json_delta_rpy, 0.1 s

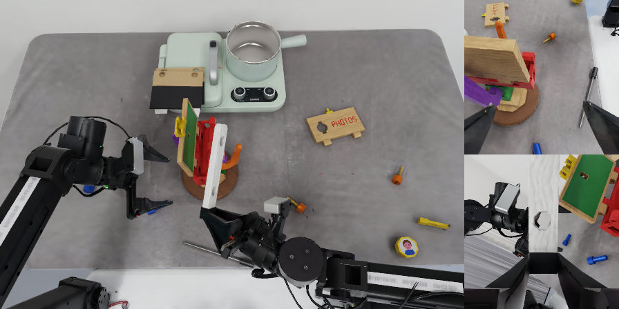R 144 22 270, 56 82 -15, 40 -43 -81, 28. L 236 125 203, 9 -76 -64, -99 -13 1, 91. Camera -12 -12 873, 42 -1 -91, -1 -100 0

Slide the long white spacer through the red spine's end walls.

{"right": {"position": {"x": -16.1, "y": 7.9, "z": -18.5}, "rotation": {"roll": 2.8, "pitch": 6.1, "yaw": 3.3}, "grip": 0.00}, "left": {"position": {"x": 0.4, "y": -0.2, "z": 0.7}, "grip": 1.00}}
